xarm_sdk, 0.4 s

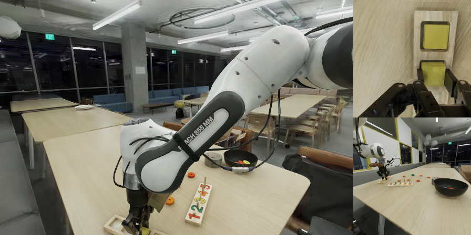R 556 346 26, 0 0 -100, -38 92 0, 30. Camera 180 566 482, 69 -68 -24, -70 -71 -1
arm.set_servo_cartesian([556.3, 346.3, 26.5, 179.8, -0.1, -157.5])
arm.set_gripper_position(305)

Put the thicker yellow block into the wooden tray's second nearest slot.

arm.set_gripper_position(441)
